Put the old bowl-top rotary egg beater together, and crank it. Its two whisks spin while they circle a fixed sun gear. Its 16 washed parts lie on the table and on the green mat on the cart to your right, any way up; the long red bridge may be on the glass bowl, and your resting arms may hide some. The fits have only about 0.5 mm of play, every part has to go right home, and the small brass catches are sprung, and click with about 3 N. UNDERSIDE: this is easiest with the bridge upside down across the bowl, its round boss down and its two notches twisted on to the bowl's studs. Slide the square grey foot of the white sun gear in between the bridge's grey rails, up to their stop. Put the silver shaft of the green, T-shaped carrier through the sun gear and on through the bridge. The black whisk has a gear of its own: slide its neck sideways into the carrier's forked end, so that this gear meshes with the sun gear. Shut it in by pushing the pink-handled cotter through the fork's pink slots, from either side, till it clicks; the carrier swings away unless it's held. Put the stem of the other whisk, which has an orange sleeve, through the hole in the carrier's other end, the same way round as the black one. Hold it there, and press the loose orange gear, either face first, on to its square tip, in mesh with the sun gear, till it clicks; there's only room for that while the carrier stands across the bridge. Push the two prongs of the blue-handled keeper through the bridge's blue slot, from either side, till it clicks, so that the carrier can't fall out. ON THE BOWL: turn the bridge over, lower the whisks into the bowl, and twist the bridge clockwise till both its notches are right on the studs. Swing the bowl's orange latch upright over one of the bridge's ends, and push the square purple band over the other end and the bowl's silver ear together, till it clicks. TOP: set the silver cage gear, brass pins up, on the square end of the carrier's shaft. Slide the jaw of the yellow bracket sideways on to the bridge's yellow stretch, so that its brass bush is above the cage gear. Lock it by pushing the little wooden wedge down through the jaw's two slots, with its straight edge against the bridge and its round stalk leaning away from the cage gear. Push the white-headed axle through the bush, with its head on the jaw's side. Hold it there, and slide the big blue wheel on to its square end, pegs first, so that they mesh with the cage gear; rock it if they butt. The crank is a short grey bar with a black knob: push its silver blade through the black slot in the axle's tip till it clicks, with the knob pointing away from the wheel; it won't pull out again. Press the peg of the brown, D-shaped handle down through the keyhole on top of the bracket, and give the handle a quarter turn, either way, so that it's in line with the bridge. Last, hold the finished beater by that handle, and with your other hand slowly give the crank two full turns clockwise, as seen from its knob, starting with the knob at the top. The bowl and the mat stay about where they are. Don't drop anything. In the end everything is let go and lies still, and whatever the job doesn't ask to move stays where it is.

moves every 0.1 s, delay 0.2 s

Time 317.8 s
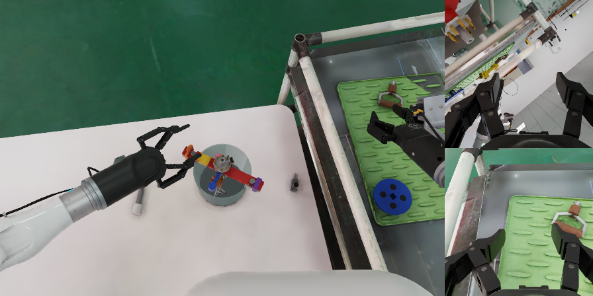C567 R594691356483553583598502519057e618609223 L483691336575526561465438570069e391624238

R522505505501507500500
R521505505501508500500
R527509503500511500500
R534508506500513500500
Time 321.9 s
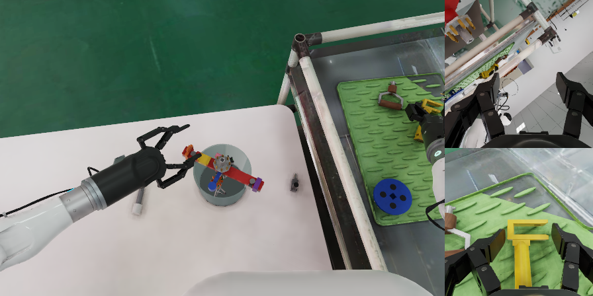C567 R637711370534553578592500460057e594621248 L483691336575526561465438570069e391624238

R499500500500499500460
R501501499500500500460
R502501499500500500460
R501500499500500500460
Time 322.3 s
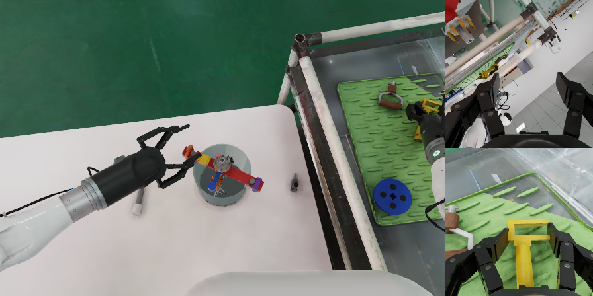C567 R636711371533553578592500461047e593622248 L483691336575526561465438570069e391624238

hold
hold
hold
hold
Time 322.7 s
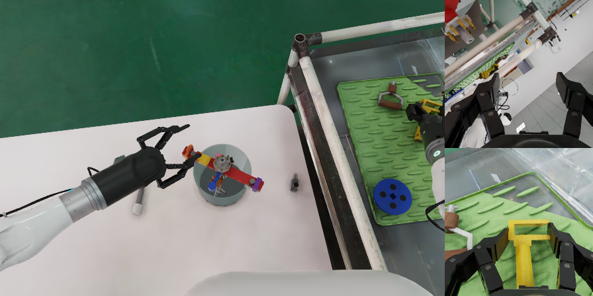C567 R636711370533553578592501461047e593622248 L483691336575526561465438570069e391624238

hold
hold
hold
hold
R498488500500501502490 L507499499495498495470
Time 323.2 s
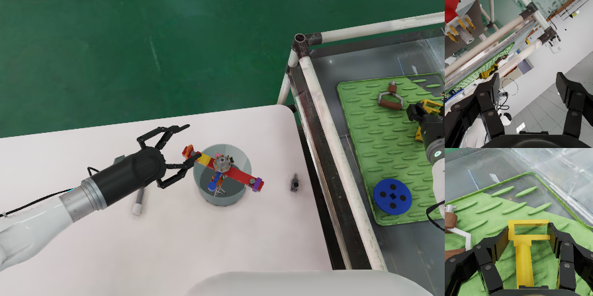C567 R637711370533553578592501461047e594620248 L483691336575526561465438570069e391624238

R496475500501503504490 L515498497490495490470
R491471502504507510490 L521497495487494488478
R487476502505511514490 L520499494486494488494
R476484500504511516490 L519498496487494488500
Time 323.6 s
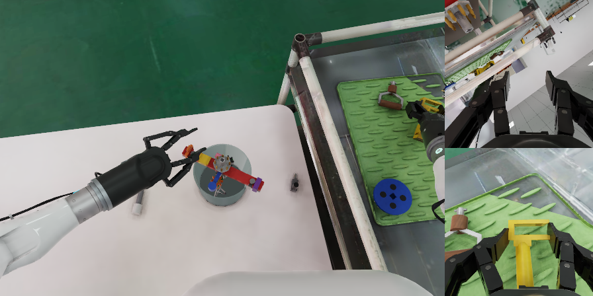C567 R634707370532554578591505459047e596615249 L487690335575525561457448574042e391625238

R470485501504511516490 L520499494487495487500
R466485501503510516490 L521499494487495487500
R464485500502510516490 L520498494487495488500
R476489502501506509490 L512499496492496492500
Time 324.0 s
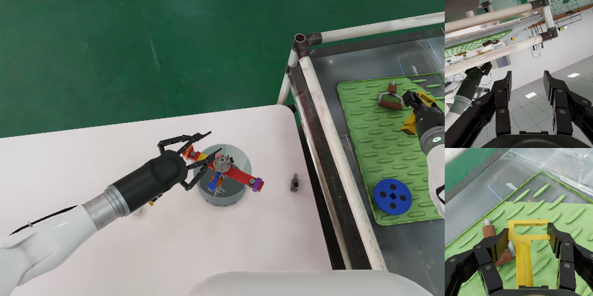C567 R625701369532558575580526446047e597605250 L495689333574523563444471577039e392627237

R476490501501506509490 L510500497492497493500
R470489498501509513490 L513501497489496491500
R473488501501506510490 L513499497492497492500
R471487501501506510490 L512500497492497492500
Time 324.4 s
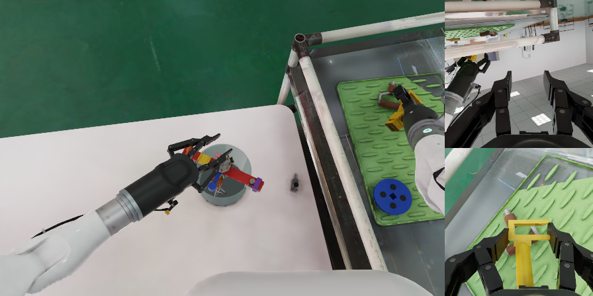C567 R615698367531562572568539437047e595599252 L501688332574522564437489577039e393630237

R470487497500508513490 L512501498490496490500
R471488500501506511490e497492502 L512499498492497492500
R471487500501506510490e497493502 L511501499492497492500
R470488495499508512490 L511501501490496490500
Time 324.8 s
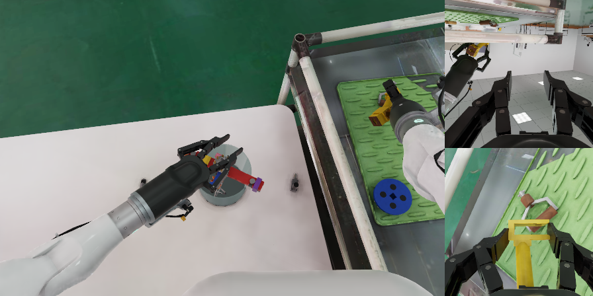C567 R604694366527567569554549432047e593594254 L506687331573520565433505574039e395633237

R472488497500506511490 L510501500492497492500
R470485499500505511490 L508502502492497492500
R468488495499507512490 L509502503490496490500
R472487498500506510490 L508502503492497492500
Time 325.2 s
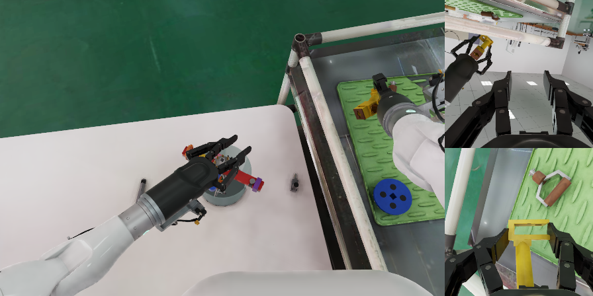C567 R593690364523571566540555427047e591590255 L510687332573518566432522570039e398636237

R469487497499506511490 L510503508495499495500
R468487494498508513490 L513505513498499498500
R471486498500506511490 L513501511e514507505
R470488497499505511490 L507498505
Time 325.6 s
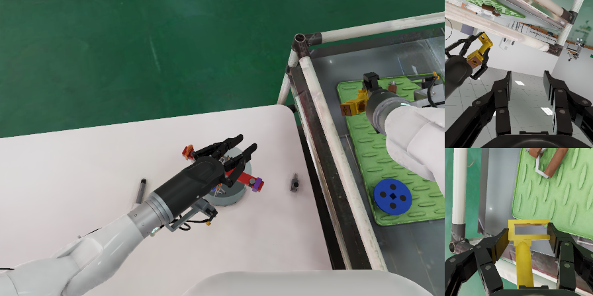C567 R583687361518576562523558422047e590586255 L514688334572518567432535565039e401638238

R468489492498507513490 L500502501
R472489496499506510490 L499504500
R471492496498505511490 L499502500
R467496492497507514490e497502502
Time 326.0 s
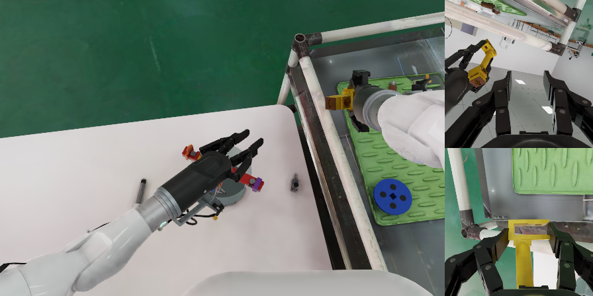C567 R571683358511580559506559419047e588583256 L517688336573517567432535565039e404640240

R474495496498506510490e498503502
R474503494497505510490
R470511490495507513490
R475508493497505510490
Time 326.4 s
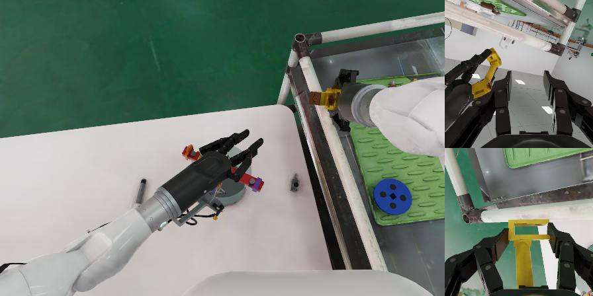C567 R561681356503583556490556417047e587583256 L517688336572517567432535565039e404640240

R477511494497505510490
R472516492495507513490
R476514493496506511490
R476514494496505510490
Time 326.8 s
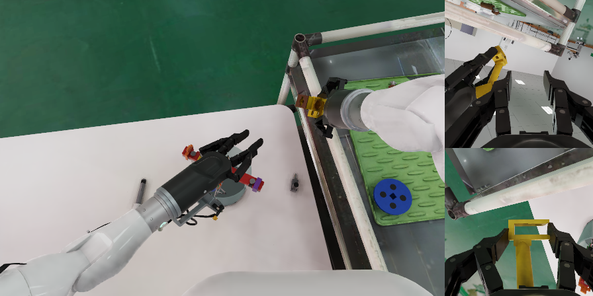C567 R552686352495586550475548416047e586586257 L517688336572517567432535565039e404640239

R472518493496506512490
R476516494496505510490
R476517493496506510490
R474519494495508513490
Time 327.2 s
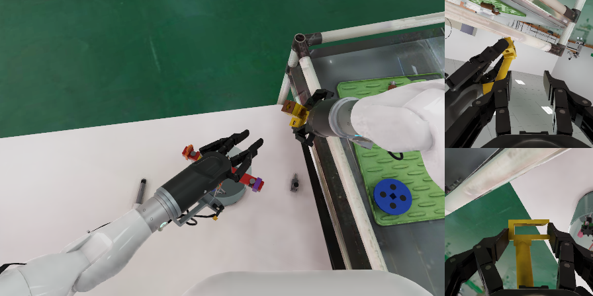C567 R543693349486588546461537416047e585591258 L517688336572517567432535565039e404640239

R476518492496505511490
R478518493496506510490
R474520493495507512490
R479518493496506510490
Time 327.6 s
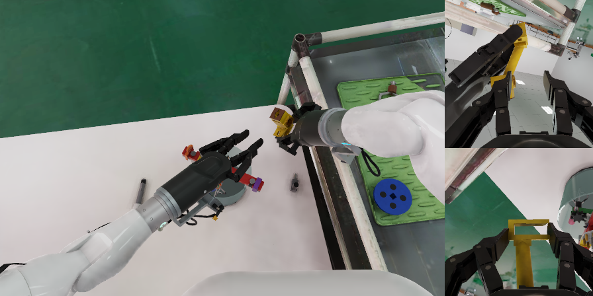C567 R533701346476588541448524418047e584598259 L517688336572517567432535565039e404640239

R480517494496505510490
R480515495497505510490
R484517495497506509490
R486511496497504507490
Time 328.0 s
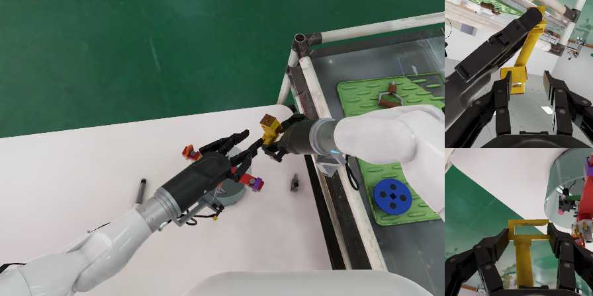C567 R527708343469587538440513421047e584603258 L516688336572517567432535565039e404640239

R491508498498504506490
R492507498499504505490e501514497
R491508496499503504490
R495507498499502503490
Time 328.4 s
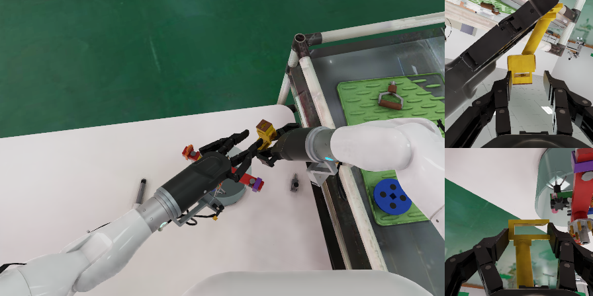C567 R523713341463585537434504425047e584609258 L516688336572517567432535565039e404640239

R495505499499502503490
R495504500499502504490
R493504499499502504490
R495503500499502503490
